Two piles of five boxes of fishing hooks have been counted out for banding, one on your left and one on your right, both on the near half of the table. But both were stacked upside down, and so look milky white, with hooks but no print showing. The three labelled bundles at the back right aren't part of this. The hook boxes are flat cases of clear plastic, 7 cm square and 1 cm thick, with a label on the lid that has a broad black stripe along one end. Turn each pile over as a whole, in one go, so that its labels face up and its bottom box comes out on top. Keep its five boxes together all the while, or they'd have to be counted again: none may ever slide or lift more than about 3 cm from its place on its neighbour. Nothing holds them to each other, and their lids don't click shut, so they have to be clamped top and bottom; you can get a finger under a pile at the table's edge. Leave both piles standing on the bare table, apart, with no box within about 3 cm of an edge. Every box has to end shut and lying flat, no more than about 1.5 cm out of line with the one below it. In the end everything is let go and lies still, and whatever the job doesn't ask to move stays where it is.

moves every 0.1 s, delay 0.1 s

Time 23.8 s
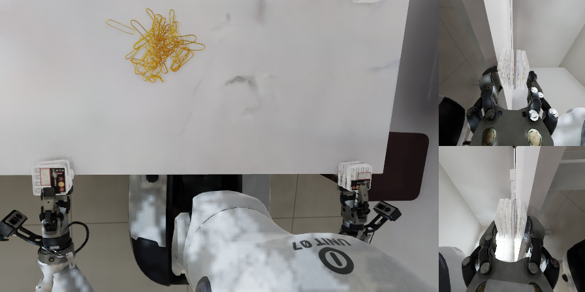C605 R637676188496502600498600498058e602607114 L438676198506497600501400497057e477609127

R500503504 L501503504
R500501503e495505505 L500502502
Re494504504
R500500500500500500529 L500501500500500500529
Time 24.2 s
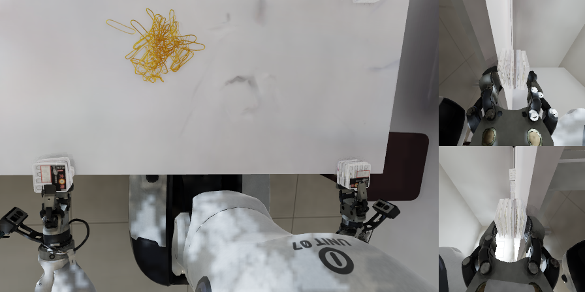C605 R637677189496502600499600498058e601609116 L439677199506497600501400497057e477610128

R501500500500499500529 L500501500500500500529
R500500500500500500522 L500501500500500500522
R501501500500500500506 L500501500500500500505
hold
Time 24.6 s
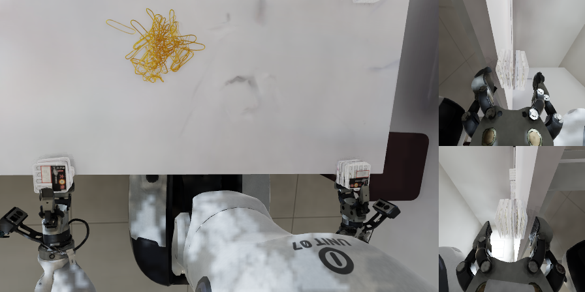C605 R637677189495501600499600499084e601609116 L438677199506497600501400497084e477611128

hold
hold
R500491491495500500536 L501491490495498500536
R500482483490499500536 L501483481490496500536
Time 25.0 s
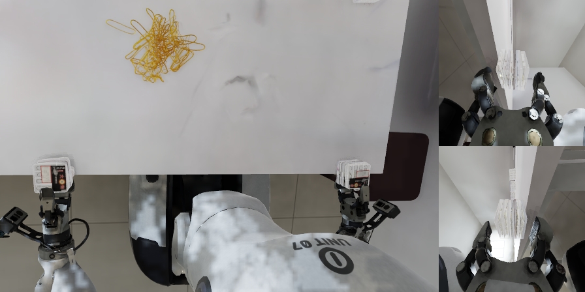C605 R637677189495503600498600497090e600608115 L438676199505498600501400498090e478609127

R501473486489499499525 L500473484489495501524
R501470496490499499507e476469484 L500468496490495501506e537469476
R500480505494499499500e481485494 L500478506495497501500e525485490
R501491508 L498490509
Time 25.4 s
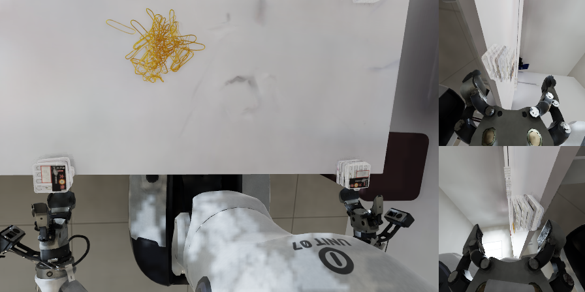C605 R637668186493517598499599483120e594598108 L439668195499513599500401513120e489599118

R500498511 L499498511
R500499512 L500499512
R500500515 L500499515
R499500518 L501499519
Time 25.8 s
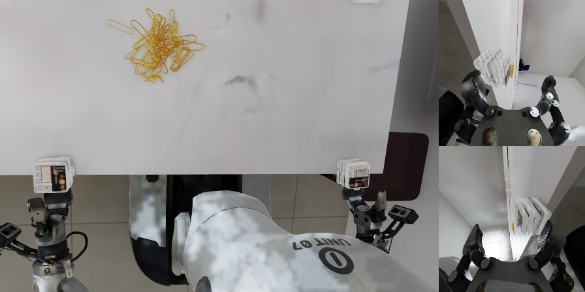C605 R637667190494518598500598482120e592598109 L438666200498513599501401513120e491599118

R499499524 L501499524
R499499528 L501499527e493505503
R498498528 L501499527e491504502
R498498524 L502499523
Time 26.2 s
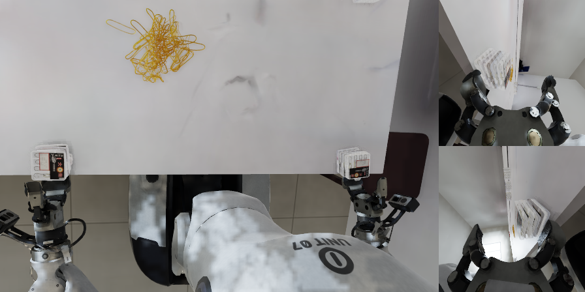C605 R637667199493518598500598482120e592600111 L438666208497513599500401513120e490601119

R499499520e507503501 L501499518
R499499512e508500498 L501499511
R498499509 L501499510
R499500508 L500499510e492500499
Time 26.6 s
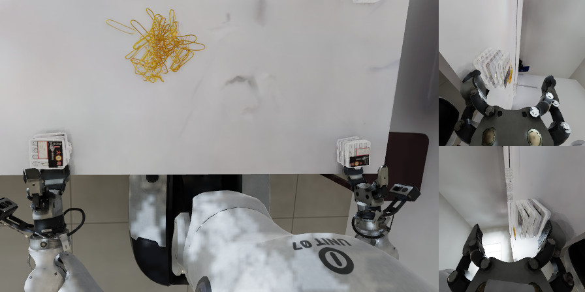C605 R636666205494518598500598482120e593602111 L438666214498513599500401513120e489603120

R499500509 L500499510e490499499
R499500509 L501499508
R500500509e507501499 L501499507
R500499509e508500498 L501499508
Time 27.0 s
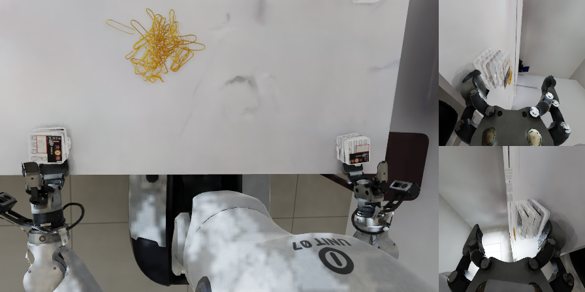C605 R636667208494518598500598482120e593603112 L438666217498513599500401513120e487603120

R498499507 L501499508
R499500504 L500500506
R499500502 L500500504e494499499
Le494498498
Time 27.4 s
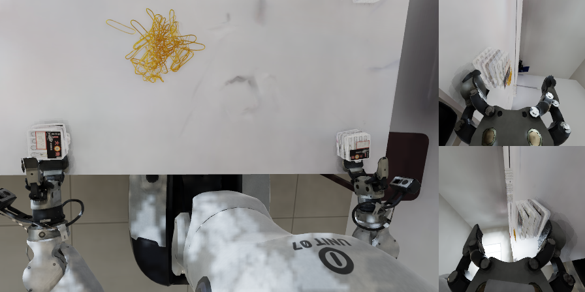C605 R636666210493518598500598482120e595603112 L438666220498513599500401513120e486603121

hold
hold
R500496487 L500495485
R501492475 L500492474
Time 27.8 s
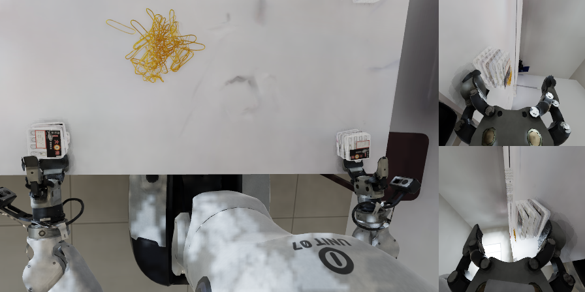C605 R636666210493517598500599483120e595602111 L438666219498512599500401512120e485602120

R502495474 L499495475
R501480475 L499480476
R501464472 L500463473
R501475479 L500474480
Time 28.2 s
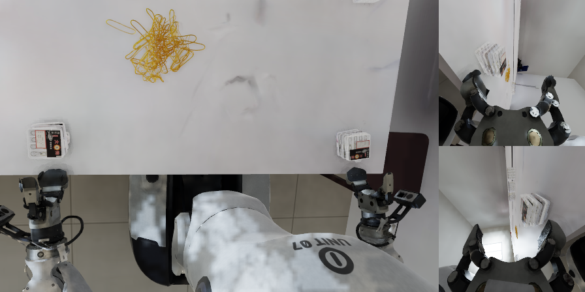C605 R636657199494516598499599484120e594595107 L438657208498512599500401512120e487595115

R500493491e503488494 L501492493e498488493
Re504496497 Le496497498
hold
hold
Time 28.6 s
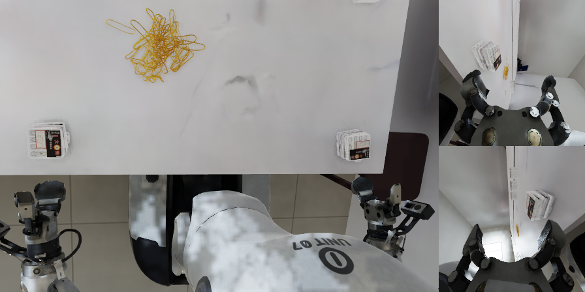C605 R636655197493518598500598482120e593590105 L438655206498513599500401513120e488590112

hold
hold
hold
hold
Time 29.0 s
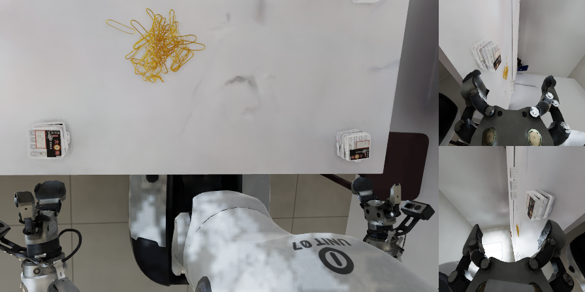C605 R636655197493518598500598482120e593590104 L439655206498513599500401513120e488590112

hold
hold
hold
hold
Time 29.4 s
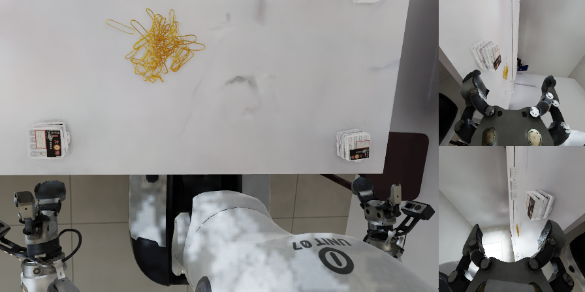C605 R636655197493518598500598482120e594589104 L439655206498513599500401513120e488590112

hold
hold
hold
hold
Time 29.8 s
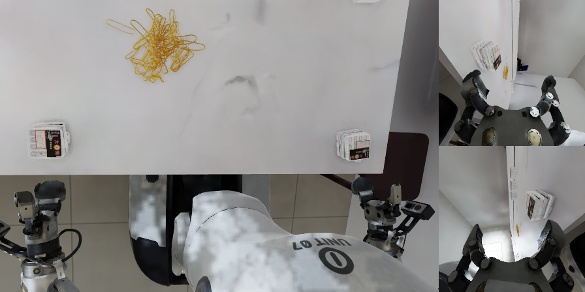C605 R636655197493518598500598482120e594589104 L439655206498513599500401513120e488590112

done
